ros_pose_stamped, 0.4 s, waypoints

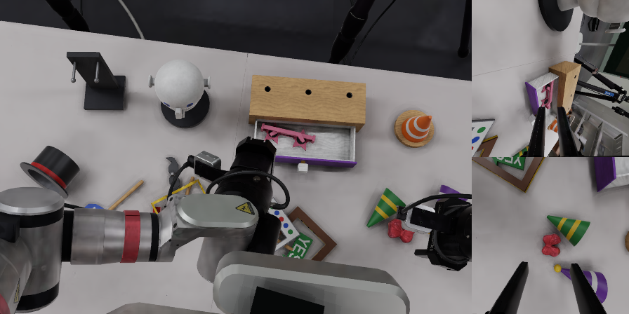R 249 -325 63, 4 30 -95, 99 -16 0, 62. L 350 -8 92, 71 -15 -69, 70 4 72, 15. Camera 129 11 934, 24 3 -97, 13 -99 0
right_pose: {position: {x: 0.2492, y: -0.3248, z: 0.0632}, orientation: {x: -0.752, y: -0.640, z: -0.117, w: 0.103}}
right_gripper: {position: 0.0621}
left_pose: {position: {x: 0.3502, y: -0.0080, z: 0.0917}, orientation: {x: 0.658, y: 0.640, z: 0.221, w: 0.328}}
left_gripper: {position: 0.0151}

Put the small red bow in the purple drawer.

right_pose: {position: {x: 0.2534, y: -0.3099, z: 0.0139}, orientation: {x: -0.755, y: -0.637, z: -0.118, w: 0.101}}
right_gripper: {position: 0.0624}
left_pose: {position: {x: 0.3490, y: -0.0070, z: 0.0919}, orientation: {x: 0.659, y: 0.640, z: 0.221, w: 0.328}}
left_gripper: {position: 0.0158}
